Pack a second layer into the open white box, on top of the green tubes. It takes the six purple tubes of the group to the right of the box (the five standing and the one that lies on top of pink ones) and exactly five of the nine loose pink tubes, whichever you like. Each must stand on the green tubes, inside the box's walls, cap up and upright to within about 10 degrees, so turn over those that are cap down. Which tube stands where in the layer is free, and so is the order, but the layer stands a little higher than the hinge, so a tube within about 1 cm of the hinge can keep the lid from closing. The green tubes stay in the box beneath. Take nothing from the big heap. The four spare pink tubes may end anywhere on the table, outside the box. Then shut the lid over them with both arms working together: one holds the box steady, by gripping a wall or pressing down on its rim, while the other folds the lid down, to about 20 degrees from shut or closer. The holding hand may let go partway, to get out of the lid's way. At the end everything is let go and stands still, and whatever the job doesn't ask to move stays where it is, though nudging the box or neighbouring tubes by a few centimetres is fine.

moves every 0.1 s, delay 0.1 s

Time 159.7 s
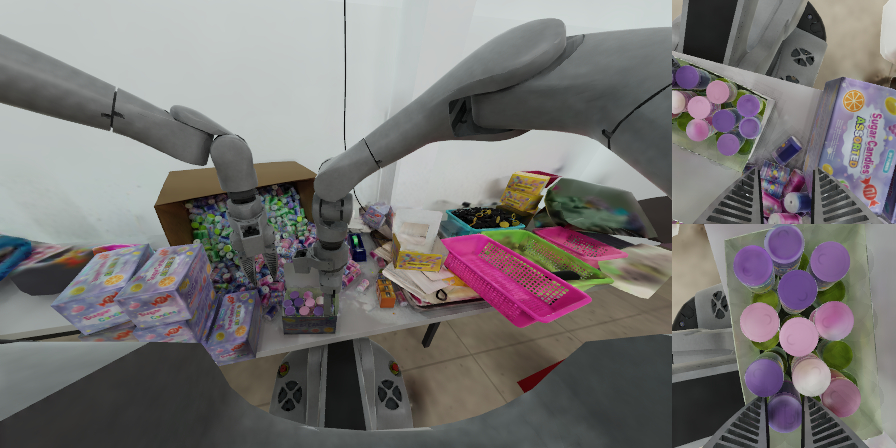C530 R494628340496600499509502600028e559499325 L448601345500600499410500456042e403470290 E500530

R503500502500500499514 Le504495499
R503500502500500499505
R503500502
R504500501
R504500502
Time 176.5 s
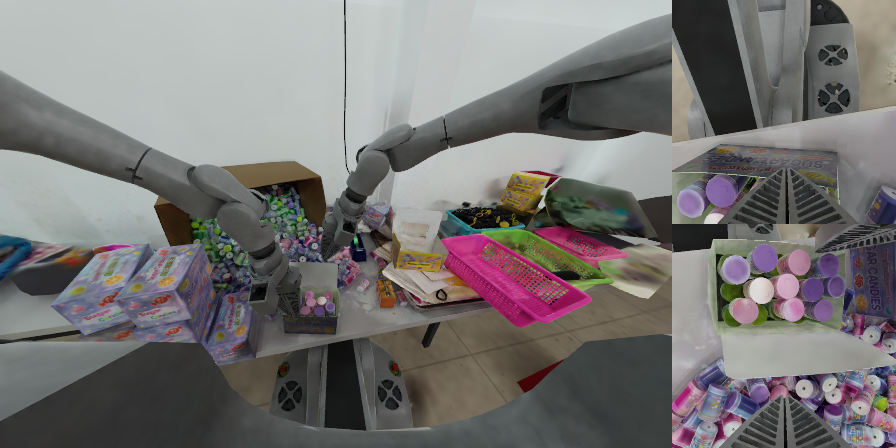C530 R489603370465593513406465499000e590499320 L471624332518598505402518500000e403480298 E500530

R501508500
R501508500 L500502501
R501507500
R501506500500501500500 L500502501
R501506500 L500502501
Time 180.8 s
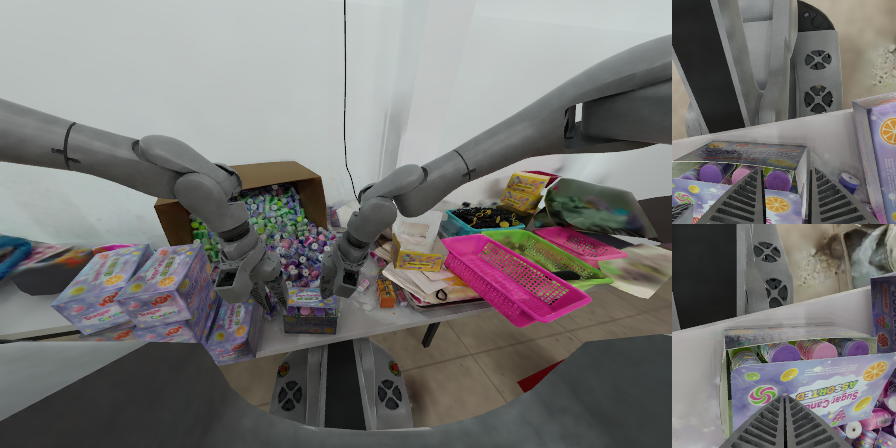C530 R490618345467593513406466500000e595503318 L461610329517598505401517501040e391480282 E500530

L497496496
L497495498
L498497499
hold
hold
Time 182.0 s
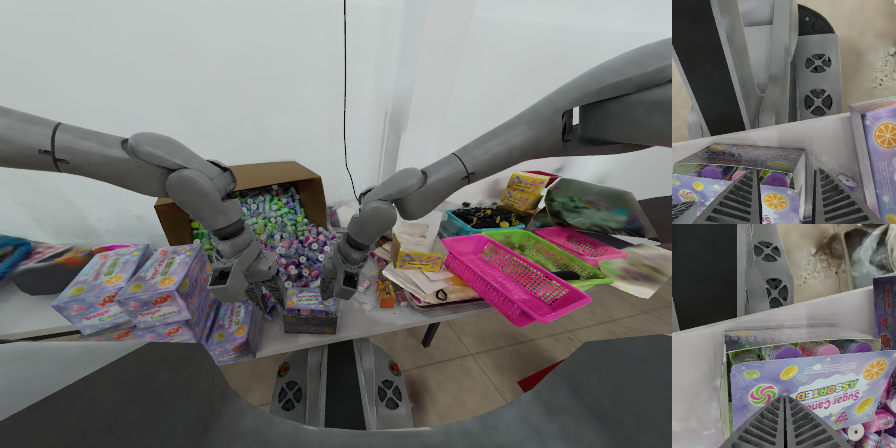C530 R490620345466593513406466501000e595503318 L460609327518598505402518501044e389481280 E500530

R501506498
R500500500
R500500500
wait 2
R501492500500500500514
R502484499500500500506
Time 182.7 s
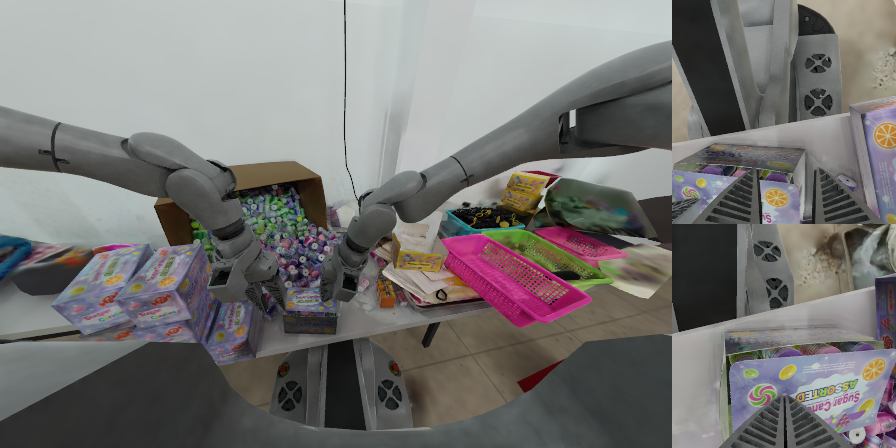C530 R490621344466593514406466500001e596503318 L460609327518598505402518501044e389481280 E500530

R507472498500500500516
R512465498500500500510
R516461498500500500528
R518460498500500501522
R513468499500500501520
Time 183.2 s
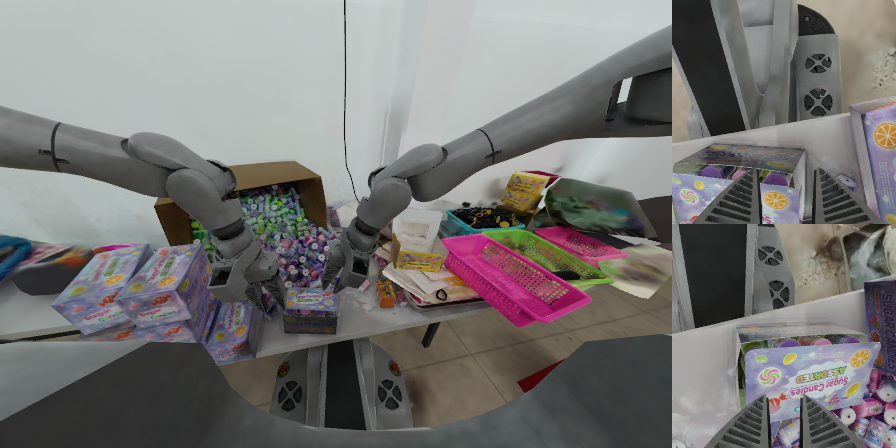C530 R496607343467593513406466500030e601497313 L460609327518598505402518501044e389481280 E500530

R509477499500500500510
R505489498500500500505
R501495499e504503498
R500498499e503505500
hold
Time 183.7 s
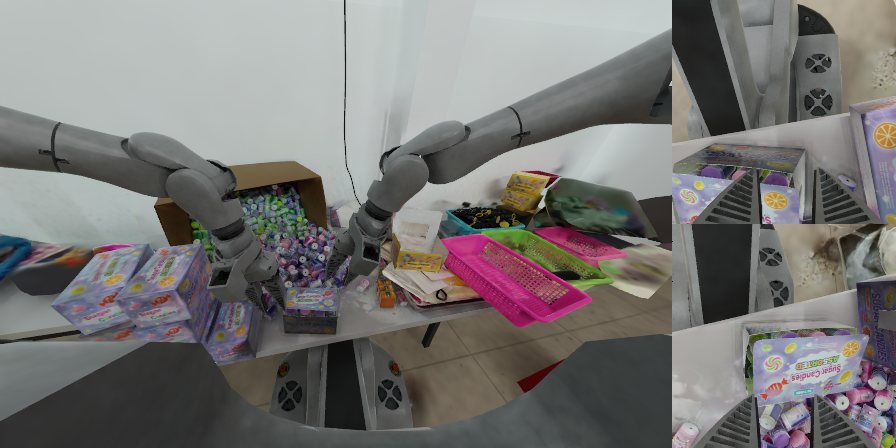C530 R499600343466593514406466501044e606494308 L460609327518598505402518501044e389481280 E500530

hold
hold
hold
hold
hold
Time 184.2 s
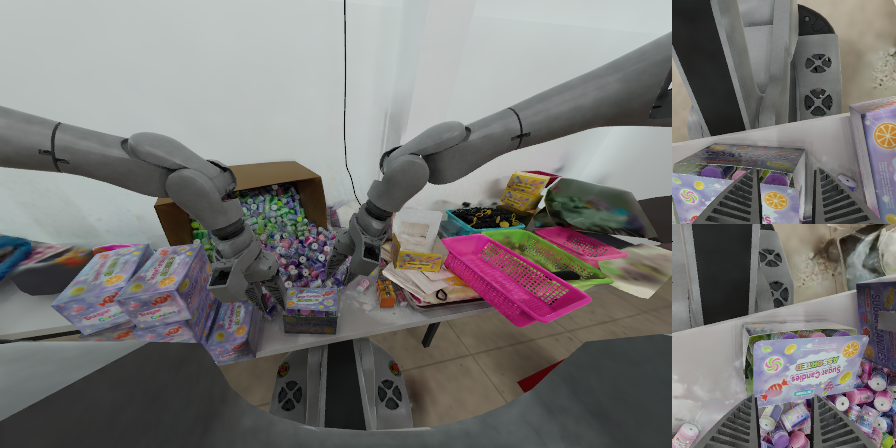C530 R499600343466593513406466501044e606495308 L460609327518598505402518501044e389481280 E500530

hold
hold
hold
hold
hold
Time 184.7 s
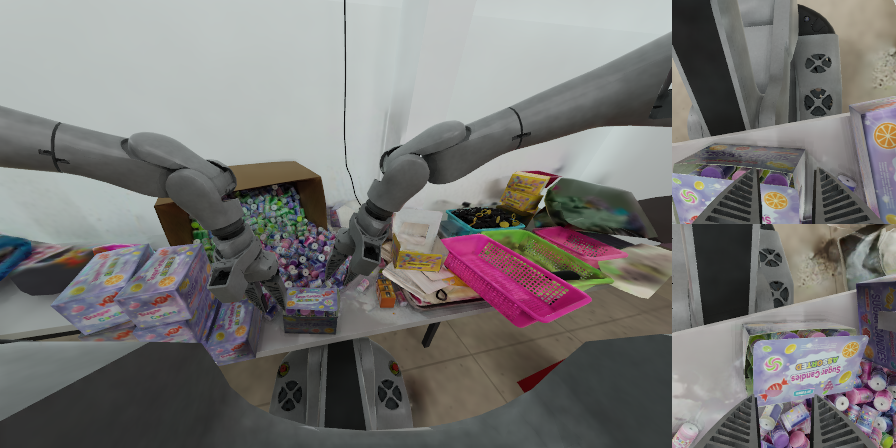C530 R499599343466593513406466500044e606495308 L460609327518598505402518501044e389481280 E500530

hold
hold
hold
hold
hold
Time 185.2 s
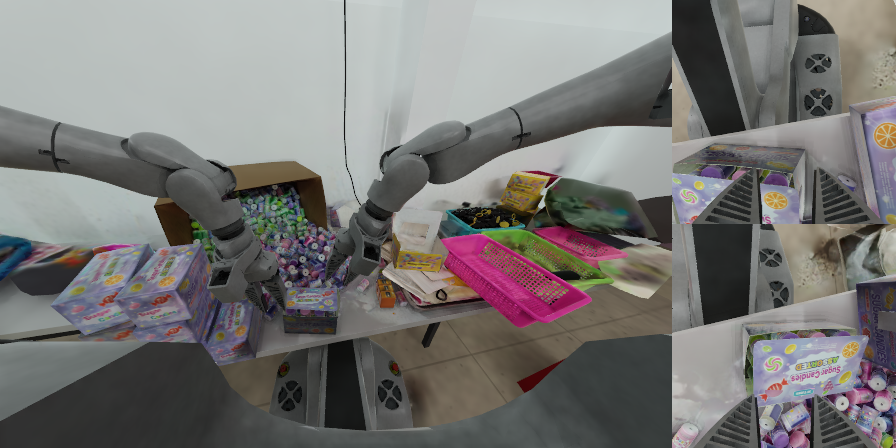C530 R499600343466593513406466500044e606495308 L460609327518598505402518501044e389481280 E500530

done
